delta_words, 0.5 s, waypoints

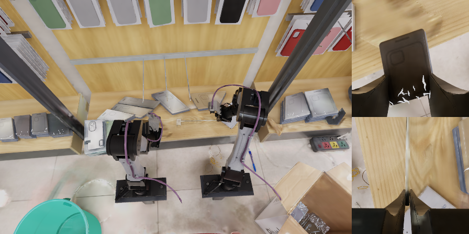R 208 1048 550, -63 77 11, 8 -8 99, 6. L -136 1052 440, 24 75 62, 95 -6 -31, 45. Camera 1282, -2 88 48, 100 2 0

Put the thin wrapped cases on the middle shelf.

R right 1 down 42 near 24 tipnear 6 tipright 4 close 6 L right 12 down 11 away 77 tipaway 12 ccw 7 close 44
